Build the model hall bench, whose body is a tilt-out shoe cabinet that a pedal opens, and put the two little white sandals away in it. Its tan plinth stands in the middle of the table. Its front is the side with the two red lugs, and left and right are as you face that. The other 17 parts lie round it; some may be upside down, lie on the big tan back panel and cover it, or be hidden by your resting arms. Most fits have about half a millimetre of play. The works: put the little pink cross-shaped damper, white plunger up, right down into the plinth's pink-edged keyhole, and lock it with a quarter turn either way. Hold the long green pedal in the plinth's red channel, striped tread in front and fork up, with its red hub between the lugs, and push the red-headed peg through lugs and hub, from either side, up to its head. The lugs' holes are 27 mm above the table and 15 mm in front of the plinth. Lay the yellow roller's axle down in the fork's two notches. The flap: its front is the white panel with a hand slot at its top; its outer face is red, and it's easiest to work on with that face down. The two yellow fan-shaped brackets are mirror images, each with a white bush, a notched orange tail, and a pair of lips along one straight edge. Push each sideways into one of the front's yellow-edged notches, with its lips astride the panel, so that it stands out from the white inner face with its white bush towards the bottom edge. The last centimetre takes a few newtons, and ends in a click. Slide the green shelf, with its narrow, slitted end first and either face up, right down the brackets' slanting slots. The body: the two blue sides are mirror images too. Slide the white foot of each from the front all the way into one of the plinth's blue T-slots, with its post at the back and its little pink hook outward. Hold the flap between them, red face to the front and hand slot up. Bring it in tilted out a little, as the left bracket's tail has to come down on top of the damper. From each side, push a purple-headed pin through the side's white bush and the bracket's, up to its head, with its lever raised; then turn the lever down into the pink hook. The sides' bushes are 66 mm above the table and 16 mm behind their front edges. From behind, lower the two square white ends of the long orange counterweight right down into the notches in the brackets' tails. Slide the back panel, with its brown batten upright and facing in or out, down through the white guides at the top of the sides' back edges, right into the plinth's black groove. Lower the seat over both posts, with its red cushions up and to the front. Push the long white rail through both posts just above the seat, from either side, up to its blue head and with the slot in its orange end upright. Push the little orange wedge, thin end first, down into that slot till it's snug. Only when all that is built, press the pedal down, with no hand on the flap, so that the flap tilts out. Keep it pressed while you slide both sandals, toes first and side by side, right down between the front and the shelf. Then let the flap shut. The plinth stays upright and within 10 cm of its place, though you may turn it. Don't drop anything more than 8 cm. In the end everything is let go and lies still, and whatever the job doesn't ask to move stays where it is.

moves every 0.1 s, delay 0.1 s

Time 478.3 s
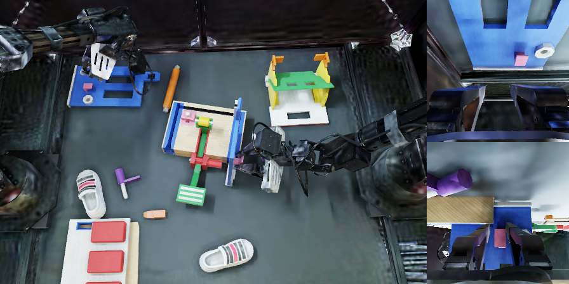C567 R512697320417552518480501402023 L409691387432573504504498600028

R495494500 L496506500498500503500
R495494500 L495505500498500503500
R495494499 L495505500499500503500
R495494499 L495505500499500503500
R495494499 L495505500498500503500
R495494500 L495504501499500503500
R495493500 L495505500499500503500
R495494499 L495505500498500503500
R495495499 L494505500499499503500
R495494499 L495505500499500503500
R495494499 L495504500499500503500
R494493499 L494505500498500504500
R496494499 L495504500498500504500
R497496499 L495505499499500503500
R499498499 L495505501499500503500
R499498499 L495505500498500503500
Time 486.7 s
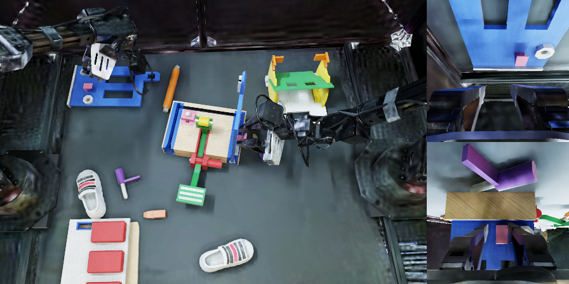C567 R514695336416551518480501402029 L410692387432573504504498600028

R500500497 L495506500499500503500
R499499498 L495505500499500503500
R500500497 L494505500498500503500
R500499498 L495504500499500503500
R500499497 L495505500499500504500
R504500496 L498502496500500503500
R508499495500499499500 L500499491501500502500
R518494494 L508505484
R524489494500500499500 L514513476
R532484494498502499500 L509519478
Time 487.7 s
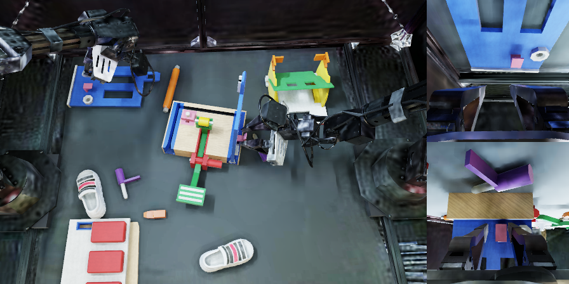C567 R517694335416551518480501402029 L412692384433574505503496600028

R538483494497503498500 L501521483498501503500
R544482502495509497500 L488523491498499504500
R548483509493514496500 L480523497498499504500
R552485520491522495500 L478521499498499504500
R555487528490527494500 L477520501498499505500
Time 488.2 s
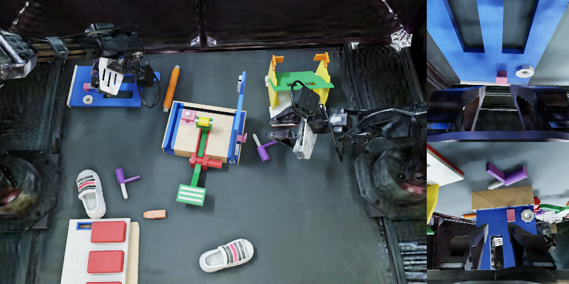C567 R534685338420554526465493407029 L414697380434575506504495600028

R555488535488533494500 L481516500498499505500
R553487540488536494500 L484514498498499505500
R550491541488537492500 L491509498498500503500
R546493542489536489500 L496505501499500502500
R542498541489534486500 L495504500
